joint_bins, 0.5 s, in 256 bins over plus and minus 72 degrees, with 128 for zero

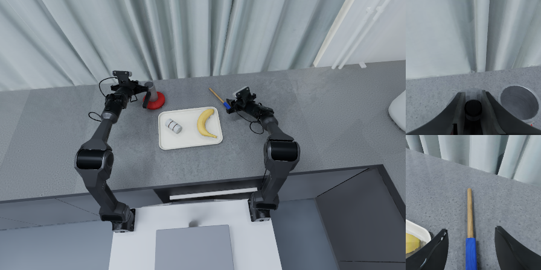R joints -8 100 -62 -83 -34 63, 483 -227 97, 79 46 -41, 51 -86 2, 43. L joints -6 105 -90 -2 17 2, 554 228 168, 87 -10 -48, -11 -99 0, 15. Camera -178 -44 917, 50 -3 -87, -7 -100 -1

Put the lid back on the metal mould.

128 128 128 128 128 128 112 128 128 128 128 128 128 0
